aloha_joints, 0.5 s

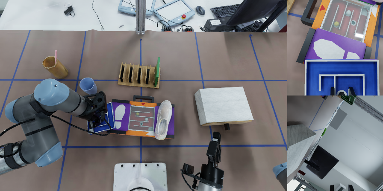R joints -18 -64 117 -210 35 77, 233 -304 240, 95 -32 0, 18 54 82, 29. L joints -31 -107 -115 -103 -117 4, 336 187 138, -4 -22 -98, -98 -20 8, 29. Camera 191 -3 820, 35 -2 -94, -2 -100 2
[-0.533, -1.875, -2.000, -1.792, -2.041, 0.076, 0.33, -0.310, -1.122, 2.044, -3.659, 0.603, 1.341, 0.33]

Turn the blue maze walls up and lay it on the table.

[-0.475, -1.578, -1.939, -2.006, -1.915, 0.336, 0.00, -0.310, -1.122, 2.044, -3.659, 0.603, 1.341, 0.33]
